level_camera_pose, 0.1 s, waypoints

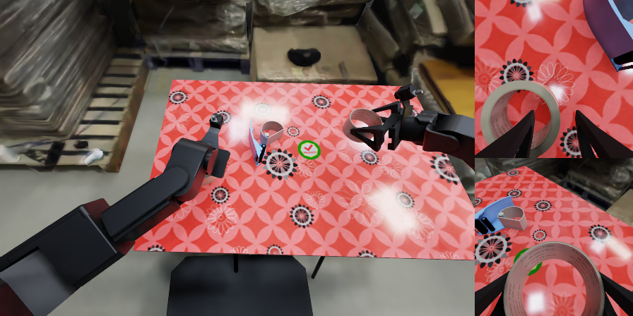R 341 435 356, -62 53 59, 69 0 72, 82. L -54 503 275, 14 89 43, 95 0 -32, 45. Base. Camera 576, 2 87 49, 100 -2 0
R585609339438553559569500572082 L487626319514589543595500468045 B500500500

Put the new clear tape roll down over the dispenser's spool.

R585609339438553559569500572041 L487626319514590542595500468045
